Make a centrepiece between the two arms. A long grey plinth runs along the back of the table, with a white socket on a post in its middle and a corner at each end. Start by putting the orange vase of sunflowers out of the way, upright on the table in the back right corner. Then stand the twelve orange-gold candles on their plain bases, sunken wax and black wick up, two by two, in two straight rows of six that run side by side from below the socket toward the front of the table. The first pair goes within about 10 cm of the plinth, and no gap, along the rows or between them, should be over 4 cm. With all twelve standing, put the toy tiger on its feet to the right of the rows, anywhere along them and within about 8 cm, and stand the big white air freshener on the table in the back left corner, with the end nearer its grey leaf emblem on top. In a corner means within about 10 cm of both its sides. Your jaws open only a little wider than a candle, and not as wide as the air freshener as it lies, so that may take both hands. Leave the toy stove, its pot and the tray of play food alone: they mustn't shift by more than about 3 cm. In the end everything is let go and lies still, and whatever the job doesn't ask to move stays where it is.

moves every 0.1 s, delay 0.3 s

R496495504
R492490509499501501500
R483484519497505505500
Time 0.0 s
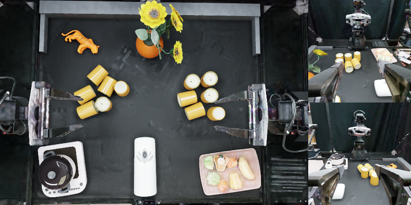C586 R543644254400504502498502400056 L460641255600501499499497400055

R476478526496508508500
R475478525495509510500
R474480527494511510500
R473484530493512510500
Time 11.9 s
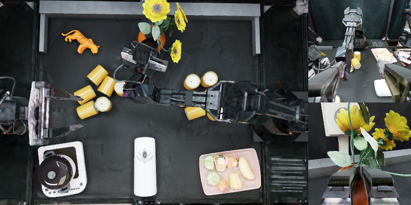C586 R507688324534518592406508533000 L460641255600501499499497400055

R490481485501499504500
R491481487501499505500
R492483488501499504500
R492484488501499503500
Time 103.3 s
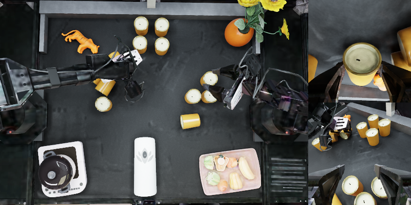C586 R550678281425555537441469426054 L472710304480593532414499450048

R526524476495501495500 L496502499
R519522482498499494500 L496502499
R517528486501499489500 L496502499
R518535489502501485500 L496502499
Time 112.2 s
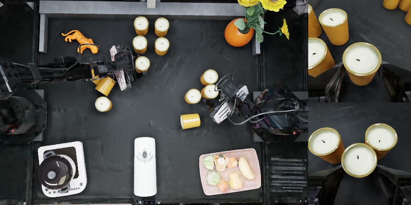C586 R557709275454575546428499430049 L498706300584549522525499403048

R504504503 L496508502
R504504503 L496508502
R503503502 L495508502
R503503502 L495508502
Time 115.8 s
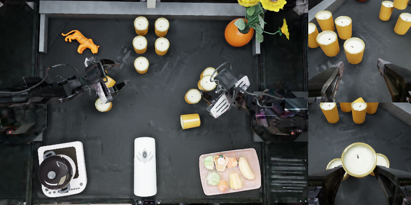C586 R547690282456576548428502431048 L480689288582543537543496410054

R462495522 L476500475498495501500
R462495522500501503490 L475502474497496503500
R461495522500502503490 L473503473496496504500
R464495521 L475504475495497504500
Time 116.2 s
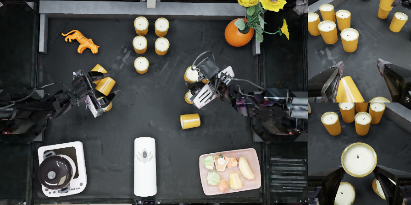C586 R535690289457577548427502432048 L472688278580543541549492413054

R464497521 L475506474494497505500
R464499521 L473507473493497507500
R469498519 L476508475494498507500
R471504518501501503490 L476515476494496511500
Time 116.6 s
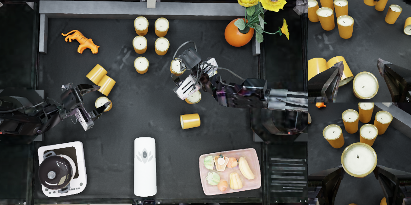C586 R524691295458577548426502433048 L464688269577549541553488416054

R472509517501501503490 L477521478494494515500
R479506512501501503490 L484516484496495512500
R486508510 L491516489497493512500
R489510507501501503490 L495518494499492513500
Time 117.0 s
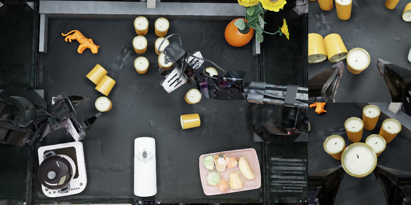C586 R514695301458577549426502433048 L455692260569561539558487419054

R491509507 L496517495499493512500
R493507505 L498516496501495510500
R493504505501500503490 L499514498502496508500
R495503504 L500513499503497507500
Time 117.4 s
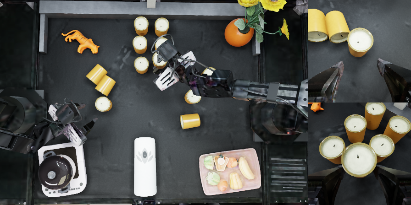C586 R512702302459577549425502434048 L452697257556571542566492425054

R496501504 L501511499503499506500
R497498504 L501507499502500504500
R498499503 L502503499
R498500503 L502501500
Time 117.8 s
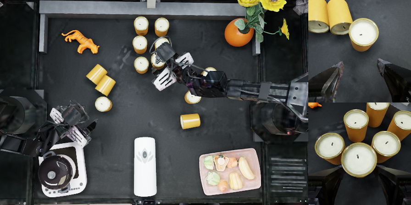C586 R510705303458576550425502434048 L452702256548575545570498429054

R499502503 L502501500
R499502503 L502501500
R500499502 L502501500
R500497502 L502501501
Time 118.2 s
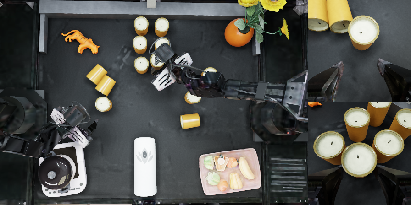C586 R510707303458576550425501434048 L452702256547576546570499429054

R501496503 L501502501
R501496502 L501501500
R501496502 L502501500
R501495502 L501501501
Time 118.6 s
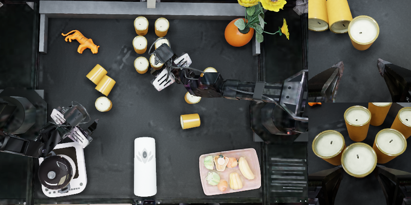C586 R510708303458576550425501434048 L452702256547576546570499429054

R501496503 L501502501
R501495502 L501501501
R501495502 L502501501
R501495502 L501501500
R501495503 L502501500
R501496503 L501501500
R501496502 L502501501
R501495501 L502501501
R501495501 L502501501
R500495501 L501501500
R500495502 L501501500
R500495501 L501501500
R500495501 L502501501
R500494502 L502501501
R500496501
R500496501
R500495501
R500495501
R500495501
R500496501
R500495502
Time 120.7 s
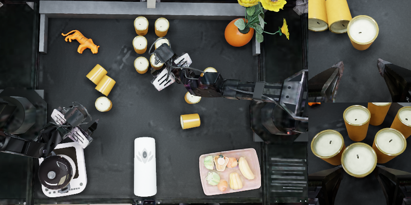C586 R510708303458576550425501434048 L452702256547576546570500428054

R500495502
R500496501
R499497500
R499497500
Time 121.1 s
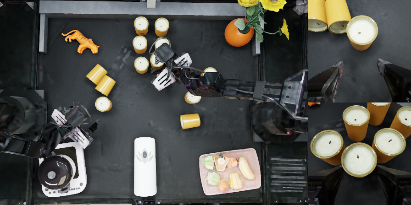C586 R510708304457576550425501434048 L452702256547576546570501428054

R499497500
R499497500500500501514
R499497500500500501508
R500497500500500500507
R500497500
R500498500
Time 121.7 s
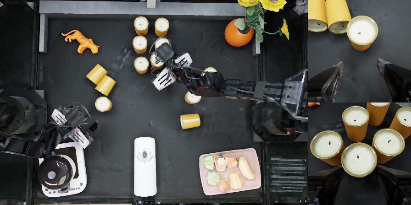C586 R510708304457575550425501434053 L452702256547576546570501428054

R499498499
R499498500
R506488492 L506503505
R513477484 L512505510
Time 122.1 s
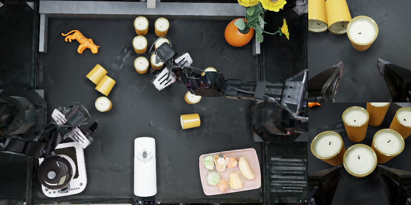C586 R510708304457576550425501434054 L452702256547576546570501428054

R512480484 L511505510
R514479482 L510505509
R520478481 L511505507
R523471480500498500500 L512505509
R529480480 L513505510
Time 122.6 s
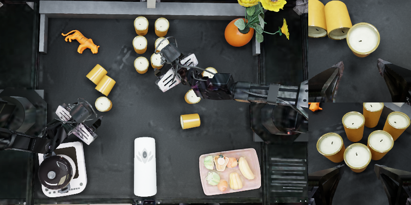C586 R515701301458575550424501435054 L456704259547576546569501428054

R535488481499497500500 L512505509
R538494481499497499500 L512505509
R524498486 L508503505
R524501486 L506502504
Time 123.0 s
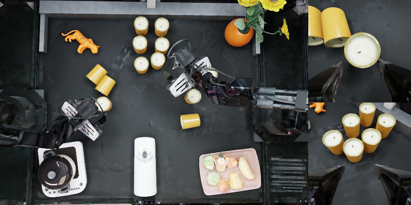C586 R525692295456575550424500434054 L460706263546576546569502428054

R531504484500498498500 L506503504
R537503482500498498500 L507503505
R524504486 L504502504
R526506487499498498500 L503501501
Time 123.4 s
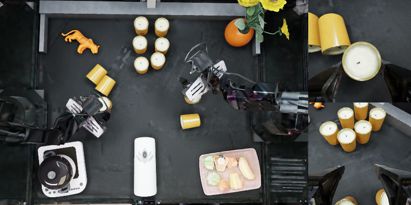C586 R536690292456575550425500434054 L463707265547576546569502428054

R531508485499498498500
R537508483500497498500
R525508487500498497500
R526511488500498497500
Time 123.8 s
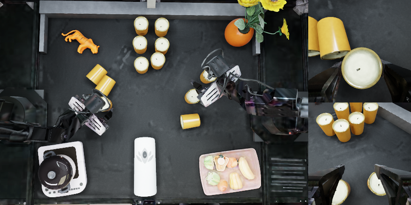C586 R546689288455574549426499433054 L464707266547576546569502428054

R531514486500498496500
R535515485499498497500
R523513489499498497500
R515518492500498497500
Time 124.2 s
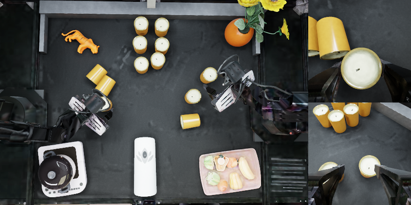C586 R557690284454574549427499432054 L464707266547576546569501428054

R512523493500498496500
R510524492500497496500
R509522494500497496500
R507518495500497496500
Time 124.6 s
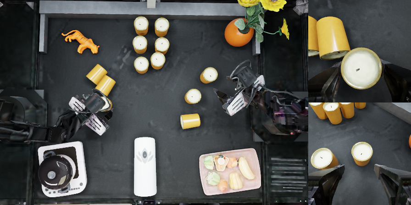C586 R563694281453574549426498432054 L464707266547576546569501428054

R505516496500498496500
R503515496500498496500
R502516496501498496500
R502516497501498496500
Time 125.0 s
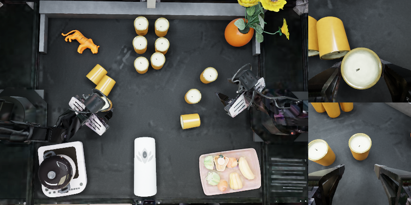C586 R566698280453574548427498432054 L464707266547576546569501428054

R503516497501497495500
R503515497500497496500
R503513498500498496500 L499499500500500500460
R504510498500499496500 L500499500500500500460
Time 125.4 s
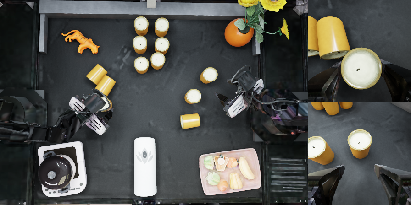C586 R566701280453574548427498432054 L464707266547576546569501428054

R504508499500499496500 L500500500500500500460
R503508499500499496500 L500500500500500500460
R504508499500499496500 L500499500500500500460
R504507499501499496500
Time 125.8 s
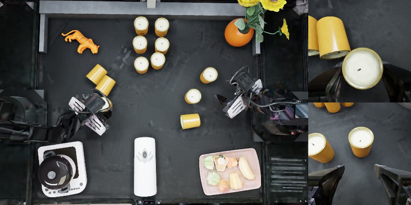C586 R566702280452574547428498431054 L464707266547576546570501428048

R504507499501500496500
R503507499500500496500
R503508499500499496500
R503507499500499496500
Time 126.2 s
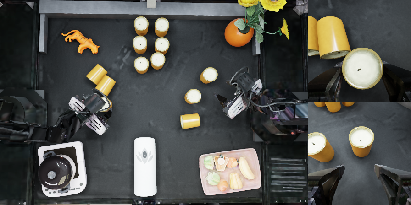C586 R566702280452574548428498431054 L464707266547576546570501428048

R503507499500499496500
R503507499500499496500
R503507499501499496500
R503507500501499496500
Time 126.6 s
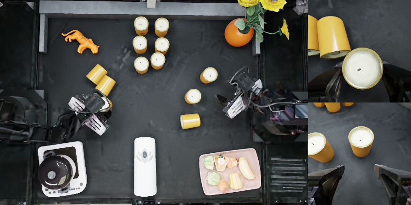C586 R566703279452574547428498431054 L464707266546576546570501428048

R503507499500500496500
R504507499500500496500
R503507499500500496500
R503506499500499496500
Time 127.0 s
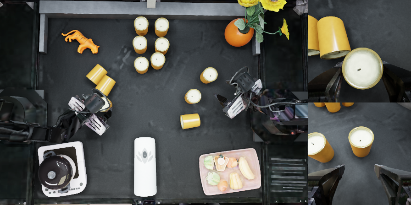C586 R566703279452574547428498431054 L464707266546576546570501428048

R503506499500499496500
R502506499500499496500
R502506499500499497500
R502506499501499497500
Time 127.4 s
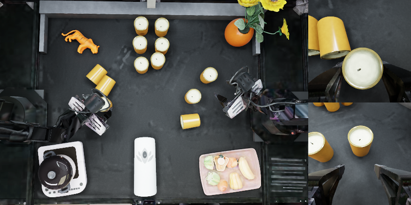C586 R566703279453574547428498431054 L464707266546576546570501428048

R502506500501499496500
R503506500500500496500
R503507500500500496500
R502506499500499497500
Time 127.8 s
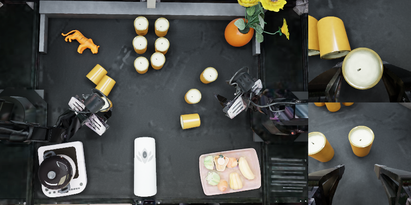C586 R566703279452574547428498431054 L464707266546576546570501428048

R502506499500499497500
R503506499500500496500
R503507500500500496500
R502506500501500497500
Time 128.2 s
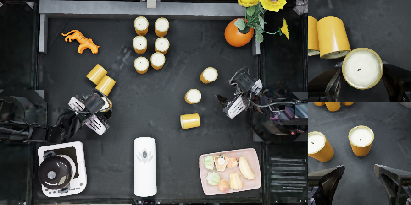C586 R566703279452574547429498430054 L464707266546576546570501428048

R502505500501499497500
R503506499500499496500
R503506499500499496500
R503506499500500496500
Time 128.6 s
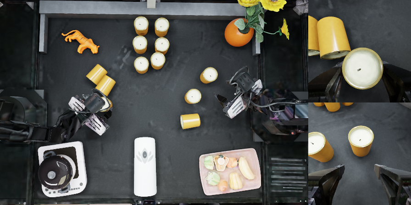C586 R566703280452574548428498431054 L464707266546576546570501428048

R502506500500500497500
R502506499500499497500
R502506499501499497500
R502506499501499496500
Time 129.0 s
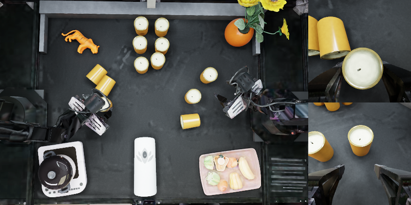C586 R566703279453574547428498431054 L464707266546576546570501428048

R503506499500499496500
R503507499500499496500
R502506499500499497500
R502506499500500497500
